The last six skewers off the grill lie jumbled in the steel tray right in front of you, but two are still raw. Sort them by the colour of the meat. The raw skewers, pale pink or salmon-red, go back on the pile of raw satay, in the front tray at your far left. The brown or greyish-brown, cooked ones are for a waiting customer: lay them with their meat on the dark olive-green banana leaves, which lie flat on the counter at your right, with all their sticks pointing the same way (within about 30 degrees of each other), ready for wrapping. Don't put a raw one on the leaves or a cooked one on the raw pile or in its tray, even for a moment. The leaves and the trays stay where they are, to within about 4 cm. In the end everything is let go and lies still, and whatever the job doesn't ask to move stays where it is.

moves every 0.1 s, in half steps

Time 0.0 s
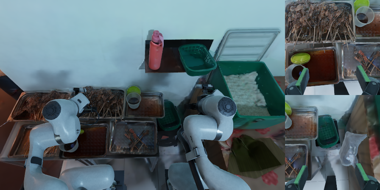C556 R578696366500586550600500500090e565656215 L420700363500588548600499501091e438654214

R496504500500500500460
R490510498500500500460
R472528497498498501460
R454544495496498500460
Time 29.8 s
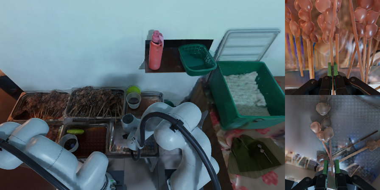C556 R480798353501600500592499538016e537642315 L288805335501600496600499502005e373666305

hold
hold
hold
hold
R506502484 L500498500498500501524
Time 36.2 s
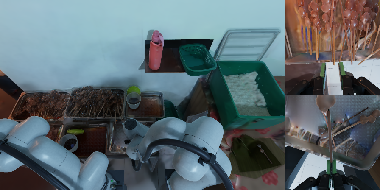C556 R486780339501600502592498538005e548630290 L288780335501600495600499502029e382653301

R503504497494498501495
R499504498495498502495
R496502500
R496502500
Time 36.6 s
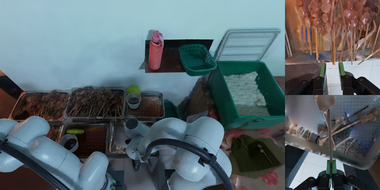C556 R487780338500600501592500539005e548630290 L288780335501600495600499502029e382653301

R494502501
R496502500
R496502500
R496502500
R496502502
R496502502
R496502502
R495500502
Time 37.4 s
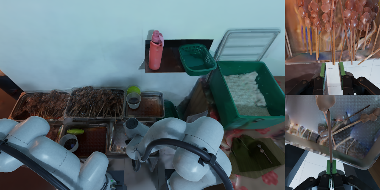C556 R487780338500600500592500539005e548630290 L288780335501600495600499502029e382653301

R495500502
R496500502
hold
hold
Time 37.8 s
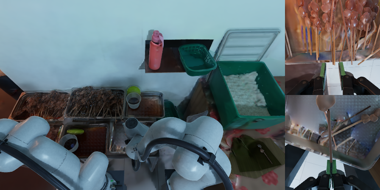C556 R486780338500600500592500539005e548630291 L288780335501600495600499502029e382653301

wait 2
R509494505
R517488508
R526482510
R534474513
R556458521
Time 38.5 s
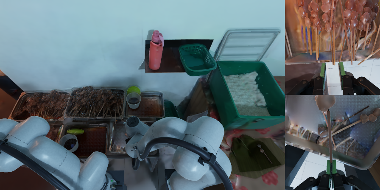C556 R488780340499600498592502539005e549630289 L288780335501600495600499502029e382653301

R575442525
R617418535
R650396539507500497495
R677380540508500499495
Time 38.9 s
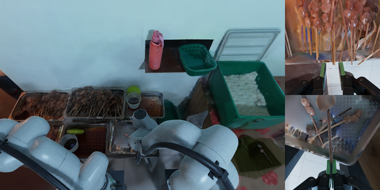C556 R501771346500600497592501539005e556628280 L288780335501600495600499502029e382653301

R690372536509502500495
R694372526510502502495
R695378519510502502495
R697384509509500500495
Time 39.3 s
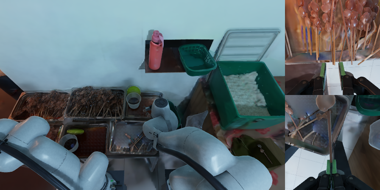C556 R528753354499600498593502536005e567630259 L288780335501600495600499502029e382653301

R698392504508500499495
R697398498508500499495
R695402495508500499495
R694404486508500499495
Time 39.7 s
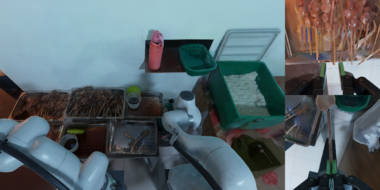C556 R557738356498600500594502535005e570636242 L288780335501600495600499502029e382653301

R695402484505500498495
R694404473505500498495
R693406465
R691410451
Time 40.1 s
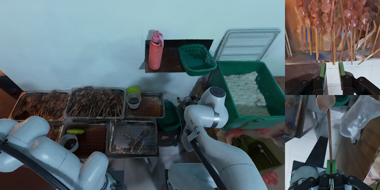C556 R585724352497600503594501534005e568640233 L288780335501600495600499502029e382653301

R686414440503500497495
R679416421
R673418406503500497495
R658420384
